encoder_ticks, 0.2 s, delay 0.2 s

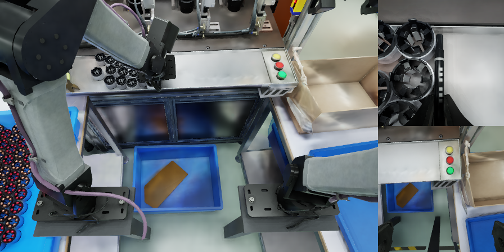R joints -13 74 91 -80 -6 -11, 272 -272 311, 46 1 -89, 0 -100 -1, 90. L joints -27 112 52 4 -18 -25, 403 81 17, 62 3 -78, 5 -100 0, 8. Camera -96 1 557, 48 -2 -88, -2 -100 1
1903,2894,3082,1139,1979,1922,90,1739,3323,2642,2097,1839,1766,8

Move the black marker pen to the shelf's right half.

1903,2894,3082,1139,1979,1922,90,1707,3332,2665,2077,1822,1746,0
